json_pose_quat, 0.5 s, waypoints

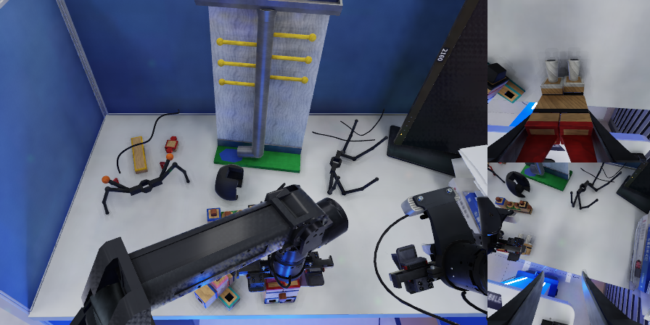R 218 -276 216, 56 14 -82, 23 -97 0, 53. L 232 -85 64, -1 0 -100, 6 -100 0, 63. Camera -2 2 703, 65 -3 -76, -3 -100 1
{"right": {"position": [0.218, -0.276, 0.216], "rotation": [0.037, -0.947, -0.112, -0.298], "gripper": 0.053}, "left": {"position": [0.232, -0.085, 0.064], "rotation": [0.000, -1.000, -0.029, 0.006], "gripper": 0.063}}

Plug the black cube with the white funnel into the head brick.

{"right": {"position": [0.218, -0.276, 0.215], "rotation": [0.039, -0.948, -0.114, -0.295], "gripper": 0.054}, "left": {"position": [0.231, -0.081, 0.048], "rotation": [0.010, -0.999, -0.028, 0.014], "gripper": 0.022}}
